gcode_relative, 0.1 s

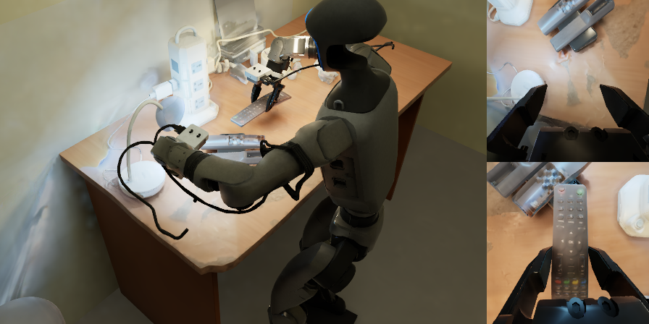R 306 -181 81, 10 49 -87, 96 -27 -4, 51. L 293 182 123, 10 -54 -84, -99 4 -15, 81. Camera -218 807 898, 37 -63 -68, -86 -51 0

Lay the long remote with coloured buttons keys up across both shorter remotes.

T1 G91 G1 X1.0 Y24.2 Z3.2 A0.0 B-0.4 C6.5 S34.7
T2 G91 G1 X0.0 Y0.0 Z0.0 A0.0 B0.0 C0.0 S81.5
